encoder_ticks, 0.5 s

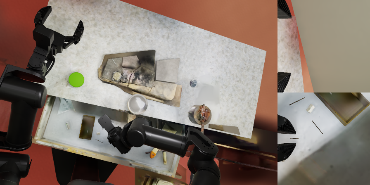R joints -43 -34 98 -108 -101 50 -61, 142 -83 -194, 0 0 -100, 77 -63 0, 19. L joints -1 10 1 -120 6 42 -6, 581 231 102, 95 -13 -29, -15 -99 -4, 105. Camera 297 73 860, 8 -22 -97, 22 -95 23
1564,1662,3166,825,900,2621,1356,19,2037,2157,2059,686,2119,2524,1979,105

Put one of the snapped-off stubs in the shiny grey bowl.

1569,1677,3171,855,923,2616,1381,13,2037,2157,2059,686,2119,2524,1979,105
